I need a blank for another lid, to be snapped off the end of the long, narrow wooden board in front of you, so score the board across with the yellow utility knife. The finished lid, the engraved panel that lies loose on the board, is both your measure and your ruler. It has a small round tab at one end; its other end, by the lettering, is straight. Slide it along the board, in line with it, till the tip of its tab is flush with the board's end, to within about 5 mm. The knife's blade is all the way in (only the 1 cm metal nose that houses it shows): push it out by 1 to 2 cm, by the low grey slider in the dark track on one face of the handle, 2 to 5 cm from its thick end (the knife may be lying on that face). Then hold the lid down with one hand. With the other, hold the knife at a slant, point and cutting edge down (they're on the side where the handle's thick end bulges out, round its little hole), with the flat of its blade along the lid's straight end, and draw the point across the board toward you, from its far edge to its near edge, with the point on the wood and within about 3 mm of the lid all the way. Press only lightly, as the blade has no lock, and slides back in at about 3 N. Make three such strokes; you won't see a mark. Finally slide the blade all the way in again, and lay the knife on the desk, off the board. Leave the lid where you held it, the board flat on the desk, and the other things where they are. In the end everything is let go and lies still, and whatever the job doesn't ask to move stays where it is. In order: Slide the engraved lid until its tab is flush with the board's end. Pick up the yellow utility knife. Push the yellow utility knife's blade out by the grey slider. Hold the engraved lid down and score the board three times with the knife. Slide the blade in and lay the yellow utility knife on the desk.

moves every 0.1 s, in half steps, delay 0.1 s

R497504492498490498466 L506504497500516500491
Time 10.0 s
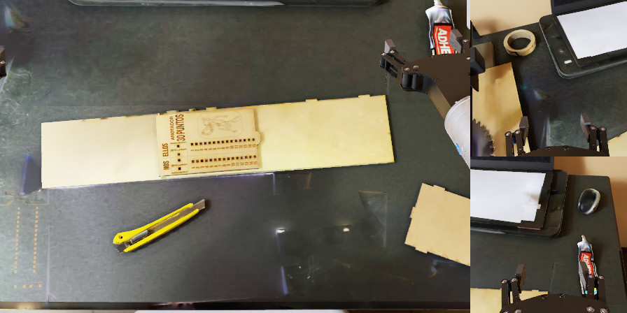C575 R554680333486556581599501516071e585671208 L421682333520559579597502474071e430675214

R494506483498480496467 L513508493500532500491
R498508478497478492478 L505514492498536502494
R498510476497478492495 L505514492498536502500
R498508478497476492500e579450495 L507510493498538502500e415464504
R500510478497476492500e579444497 L511512493498538502500e411458506
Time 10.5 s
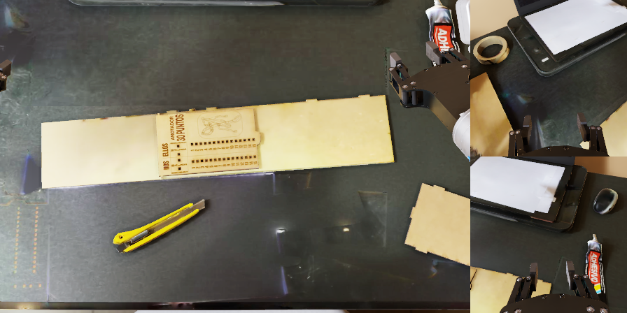C575 R551681329472559576593498536038e596665207 L426683331545558568583500444062e418671216

R500514476497476490500 L505516492497538506500
R498516476497476492500 L511514491498538502500
R498514476497476492500 L511510495500538502500
R500512478495478491500 L511512495500538502500e441452531
R500510478497478492500 L511510495498538502500e438446534
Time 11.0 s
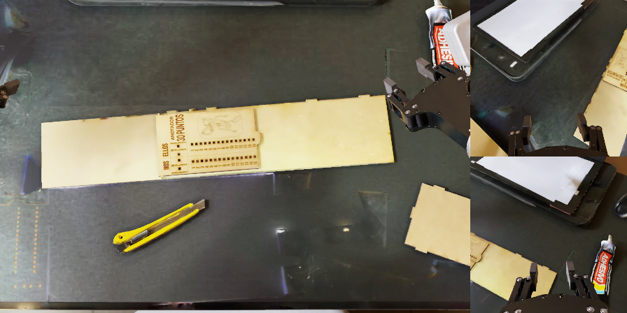C575 R550683323460563567583494555038e611653207 L430686329565559548558501419062e403661222

R498510480497476492500e543448510 L503516490496538504500
R498514478497476492500e541448512 L511510493498538502500
R498510478497476492500 L507510495500536502500
R498510478497478492500 L507512493500538504500
R498510480497478492500 L507514493498538504500e459404568
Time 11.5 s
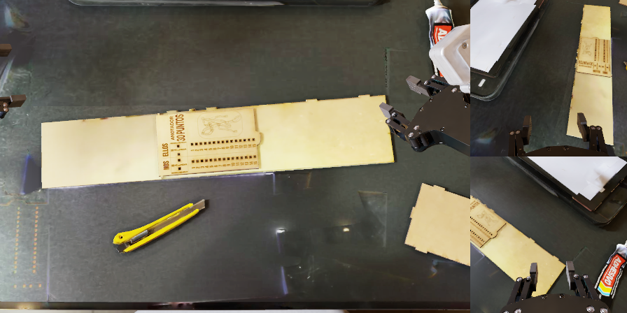C575 R548685317451567556569491572038e619642210 L433689326577560522527501404062e391646233

R496510480497476492500 L513516491498538504500
R498508480499476492500 L517522490499538506500
R498506482499476494500 L533526487499526506500
R498508480497476494500 L546528484500514504500
R500506484499480492500 L562528480500504500500e498496500
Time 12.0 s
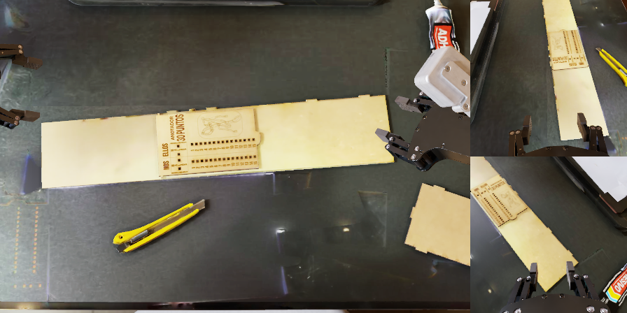C575 R546687311443571542551490586038e624634213 L441695323579561501501501400062e387632246

R499504488499482494500 L567532476498498500500e493494491
R497504490498486496500 L552528477498496502500
R499504492500486496500 L554526477
R497504488498484496500 L559530475498496500500
R499504490498486496500 L561530476
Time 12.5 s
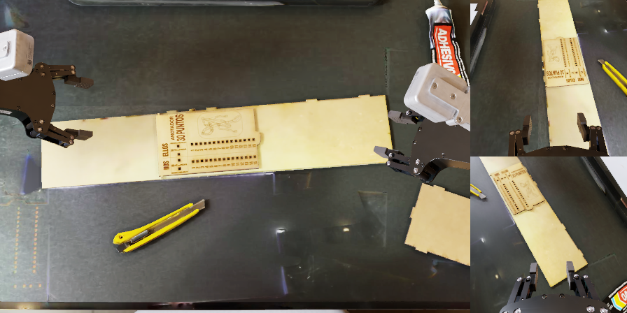C575 R545689307441574532537490592038e625631216 L456702318579562504505500400062e387632244

R498500498500492496500 L542522480500498500500
R500500496500494498500 L536518485
R499500494500492498500 L532518485498498500500
R501504494500492498500 L532516485
R498502498500494498500 L527512489
